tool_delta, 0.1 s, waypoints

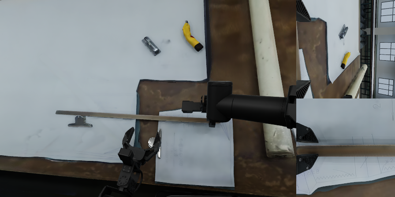R 93 952 300, 1 100 0, 14 0 99, 24. L -190 824 247, 25 25 94, 97 -4 -25, 108. Camera 990, -20 89 41, 98 22 0

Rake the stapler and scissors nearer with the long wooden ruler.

R489505459499508538476
